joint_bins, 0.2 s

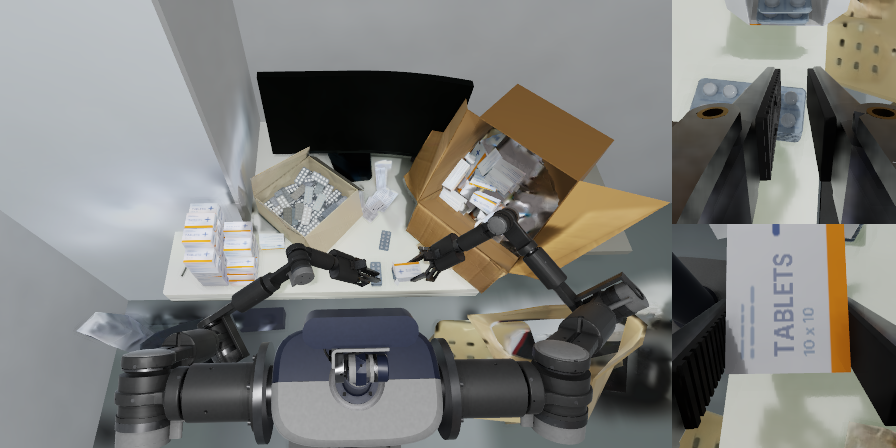R joints -54 44 50 -100 87 83 -60, 406 -224 67, -5 56 -83, 99 11 1, 51. L joints -108 -95 151 -106 -29 75 14, 388 -100 67, 5 -70 -71, -99 -11 3, 14. Camera -93 34 1283, 49 -1 -87, -2 -100 0

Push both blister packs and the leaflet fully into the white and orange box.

119 133 133 132 140 116 120 168 88 111 136 138 113 191 102 46
